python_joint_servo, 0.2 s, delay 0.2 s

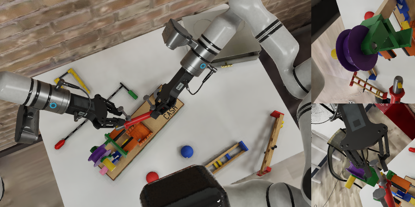R joints 49 88 -96 -59 -70 -101 151, 287 -44 263, -32 77 -55, 68 -22 -70, 16. L joints -66 -85 105 42 67 106 -297, 306 46 280, -38 -67 -63, 91 -15 -39, 24. Camera 116 27 990, 25 -11 -96, -39 -92 0
right.servo_j([0.856, 1.538, -1.684, -1.031, -1.214, -1.756, 2.636])
right.gripper.move(0.016)
left.servo_j([-1.145, -1.475, 1.828, 0.738, 1.163, 1.854, -5.186])
left.gripper.move(0.024)

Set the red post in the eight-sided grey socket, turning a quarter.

right.servo_j([0.861, 1.538, -1.680, -1.028, -1.230, -1.755, 2.529])
right.gripper.move(0.000)
left.servo_j([-1.145, -1.474, 1.828, 0.740, 1.162, 1.855, -5.186])
